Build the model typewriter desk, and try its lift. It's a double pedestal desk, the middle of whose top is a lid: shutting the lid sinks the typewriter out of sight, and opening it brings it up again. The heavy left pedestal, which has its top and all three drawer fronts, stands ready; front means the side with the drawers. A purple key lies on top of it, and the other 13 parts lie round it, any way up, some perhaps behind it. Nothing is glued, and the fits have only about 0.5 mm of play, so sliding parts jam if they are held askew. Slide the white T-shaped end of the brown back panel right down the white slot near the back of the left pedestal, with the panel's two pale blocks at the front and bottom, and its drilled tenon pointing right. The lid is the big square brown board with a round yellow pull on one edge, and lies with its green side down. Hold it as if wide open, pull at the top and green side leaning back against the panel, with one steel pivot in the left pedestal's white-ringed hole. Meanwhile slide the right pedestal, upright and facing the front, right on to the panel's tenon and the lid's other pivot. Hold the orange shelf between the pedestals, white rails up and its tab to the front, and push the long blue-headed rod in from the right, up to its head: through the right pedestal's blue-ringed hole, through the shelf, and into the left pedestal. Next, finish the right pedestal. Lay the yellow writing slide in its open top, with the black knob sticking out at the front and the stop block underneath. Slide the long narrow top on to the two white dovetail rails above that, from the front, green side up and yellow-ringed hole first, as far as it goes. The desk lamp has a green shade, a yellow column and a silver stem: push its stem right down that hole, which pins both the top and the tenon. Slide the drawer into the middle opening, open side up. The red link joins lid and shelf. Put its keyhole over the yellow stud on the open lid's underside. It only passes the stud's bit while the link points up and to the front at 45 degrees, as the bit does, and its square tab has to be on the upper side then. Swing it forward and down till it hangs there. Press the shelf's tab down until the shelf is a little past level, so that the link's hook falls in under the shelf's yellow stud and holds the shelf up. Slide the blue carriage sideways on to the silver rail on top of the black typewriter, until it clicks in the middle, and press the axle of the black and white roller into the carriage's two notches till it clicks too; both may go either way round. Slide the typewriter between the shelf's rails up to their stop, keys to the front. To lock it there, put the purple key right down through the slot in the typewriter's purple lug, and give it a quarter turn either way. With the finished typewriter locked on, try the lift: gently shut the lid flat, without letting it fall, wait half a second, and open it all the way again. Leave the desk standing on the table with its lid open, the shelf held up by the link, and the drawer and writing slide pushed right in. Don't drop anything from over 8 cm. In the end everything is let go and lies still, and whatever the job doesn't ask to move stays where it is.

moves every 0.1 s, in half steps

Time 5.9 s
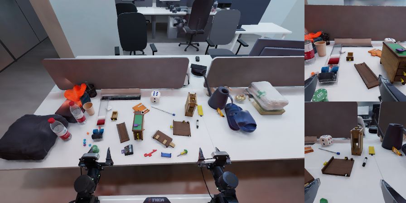C547 R585681329492510599600503507088 L436675327499500600600500501089

R496498515494498497500
R492496531487496494500
R478484545484488490500
R465474553484482488500
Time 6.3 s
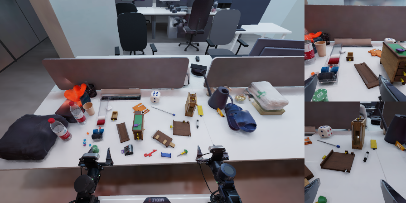C547 R583683335490523597599500511088 L436675327499500600600500501089

R448482550482474486500
R441492544480472485500
R436502537478470485500
R436510531476470485500
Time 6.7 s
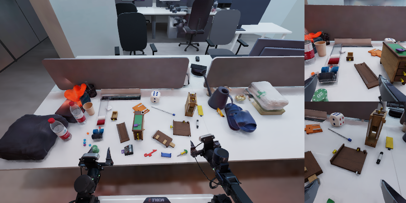C547 R573683344477539589596494528088 L436675327499500600600500501089

R435516525474470485500
R435518523474470485500
R432520519476468485500
R431522515476468485500
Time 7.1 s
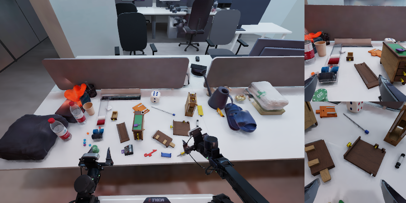C547 R561686349466557575588492546088 L436675327499500600600500501089

R431526513475468483500
R433528513475468483500
R433532511474468485500
R432534507474468485500
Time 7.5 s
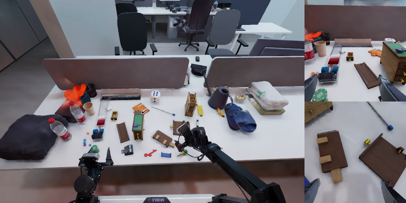C547 R549692353460572557577492563088 L436675327499500600600500501089

R436538505474470485500
R446538503476472487500
R460530501483478490500
R469524498485482494500
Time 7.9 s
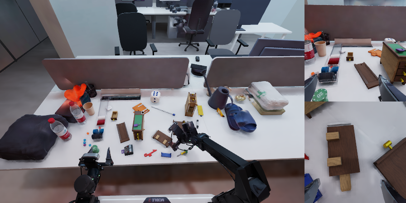C547 R540699355459582541567496575088 L436675327499500600600500501089

R474522500487486496500
R478520499489488495500
R479516497490490497500
R483510496492490499500
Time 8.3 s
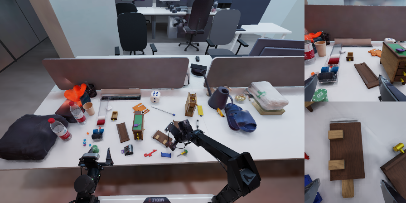C547 R537703356460585533562498578088 L436675327499500600600500501089

R487504496494492501500
R489506495496494499500
R488508498494494499500
R488510498494494499500
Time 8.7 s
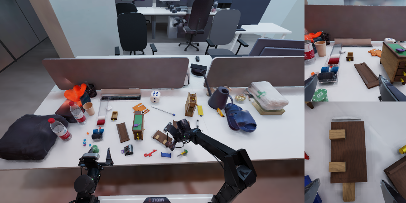C547 R536705357461587530560500580088 L436675327499500600600500501089

R490510497494494499500
R491504495496494501500
R493498495
R493494495
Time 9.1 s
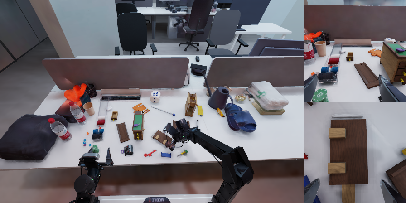C547 R535707357461588528559500581088 L436675327499500600600500501089

R493496495
R495496495
R495496495
R495496497
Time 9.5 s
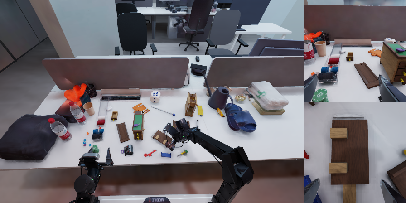C547 R535707357460588527558501581088 L436675327499500600600500501089

R496496499
R498496498
hold
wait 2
R495516505
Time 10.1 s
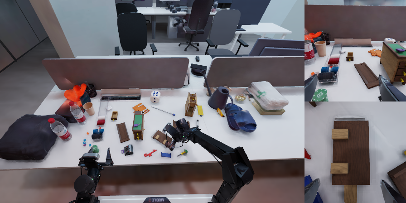C547 R535706356460588527558501582088 L436675327499500600600500501089

R491528507
R491530507
R493528505
R493524507
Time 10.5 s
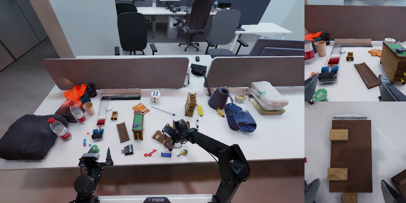C547 R533711357460588526557501582088 L436675327499500600600500501089

R495524507
R497520506
R497518506
R497520505
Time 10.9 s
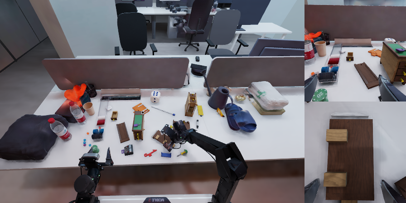C547 R532713358459587526557501582088 L436675327499500600600500501089

R497520505
R497518505
R499512504
R501508504
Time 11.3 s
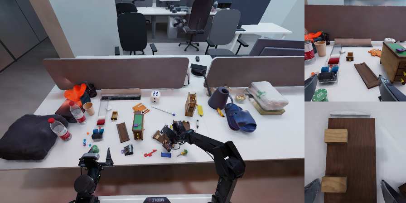C547 R531715358459587526556502583088 L436675327499500600600500501089

R502506502
R502506502
R502506502
R502506502
R502506502
R502504502
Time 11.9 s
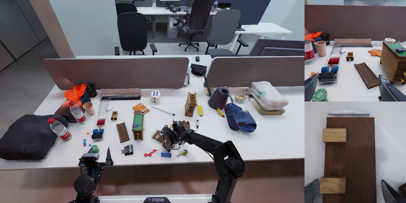C547 R531716359460588527557501582088 L436675327499500600600500501089

hold
hold
hold
R500500500500500500460
R500500500500500500460
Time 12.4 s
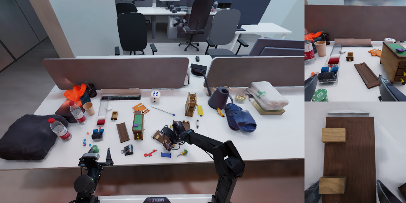C547 R531716359460588527557501582073 L436675327499500600600500501089

R500500500500500500460
R500500500500500500460
R500500500500500500460
R500500500500500500460
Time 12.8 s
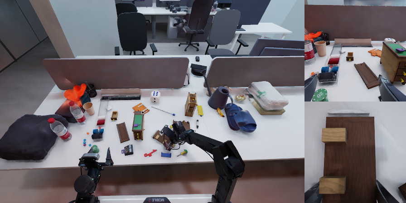C547 R531716359460588527557501582070 L436675327499500600600500501089

R500484500504498499490
R500468500506496499490
R500452500516490500490
R495442505526484500490
R493438509536480499490
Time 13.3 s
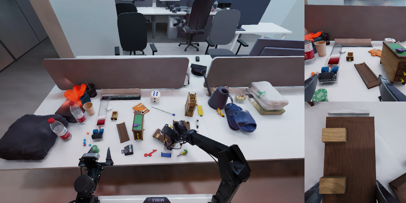C547 R532710358459586531554495584070 L436675327499500600600500501089

R492434513540478499490
R490430517542478498490
R489428520544478498490
R487430522544478496490
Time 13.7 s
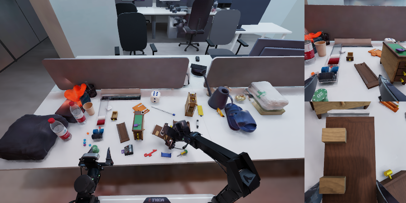C547 R531698361456577546541471587070 L436675327499500600600500501089

R485430526544480496490
R484430530546482494490
R484430532546482494490
R483430537546484494490
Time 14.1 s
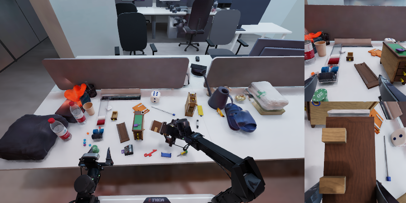C547 R528688365453566559529449581070 L436675327499500600600500501089

R481430539546484494490
R480430543548486493490
R476428546550488493490
R477434550550490493490
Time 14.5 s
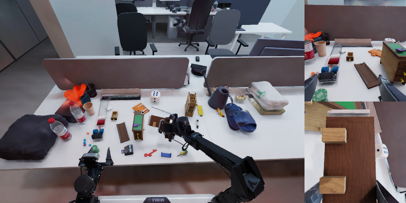C547 R525679372451552570520428567070 L436675327499500600600500501089

R475438552549490491490
R475440554549492491490
R473442556551494491490
R472448558551496491490
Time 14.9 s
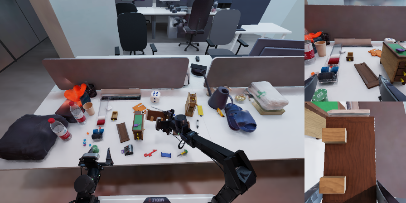C547 R521673381450535579511412546070 L436675327499500600600500501089

R474452558551498491490
R475460556547500491490
R477466550543500492490
R481472539536500495490
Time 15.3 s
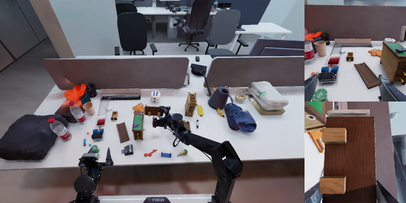C547 R517672390451521585504404527070 L436675327499500600600500501089

R487480526532500498490
R491484519528502498490
R492488515524502499490
R494490513520502499490
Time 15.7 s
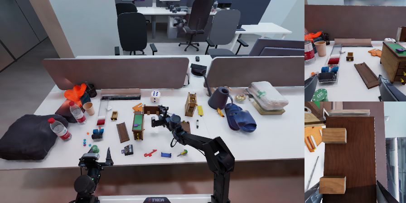C547 R515674394452511587501401513070 L436675327499500600600500501089

R495486511518502500490
R497486508518502500490
R497488505518502500490
R498490502518502502490
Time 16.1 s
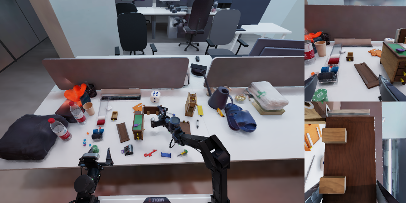C547 R514675395453505588499400505070 L436675327499500600600500501089

R500488502512500502490
R500484502508500501490
R502482502506500501490
R500482500506500501490
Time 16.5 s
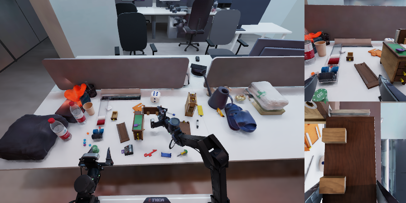C547 R514676395452504588498400503070 L436675327499500600600500501089

R502482502506502503490
R502482502506502503490
R502484502
R500490500
